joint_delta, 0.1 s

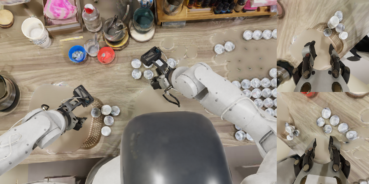R joints -48 -57 29 -98 -30 14 60, 387 -22 78, 19 47 -86, 62 -74 -27, 42. L joints 89 -14 -54 -127 40 -1 -42, 259 248 88, 26 -29 -92, -76 -65 -1, 42. Camera 139 39 1342, 16 0 -99, -1 -100 0

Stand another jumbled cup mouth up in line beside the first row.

R493530536489562462509501 L516466522462530574466499
